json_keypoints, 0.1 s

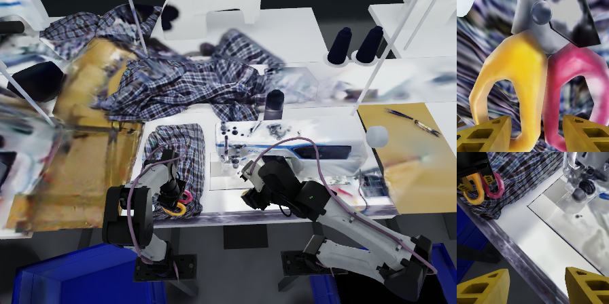R 183 -42 213, 48 51 -72, 74 -68 1, 42. L 231 229 31, -1 0 -100, 93 -37 -1, 40. Camera -174 21 976, 55 0 -84, -3 -100 -2
{"right": {"points": [125.5, -102.8, 299.6, 159.7, -20.7, 213.2, 205.4, -62.7, 213.7]}, "left": {"points": [232.4, 229.9, 151.2, 258.7, 218.3, 30.9, 202.8, 240.6, 31.6]}}

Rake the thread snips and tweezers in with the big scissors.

{"right": {"points": [125.6, -102.7, 299.8, 160.0, -20.8, 213.5, 205.4, -62.6, 214.0]}, "left": {"points": [233.8, 230.0, 178.6, 260.3, 218.6, 58.4, 205.4, 240.5, 58.8]}}
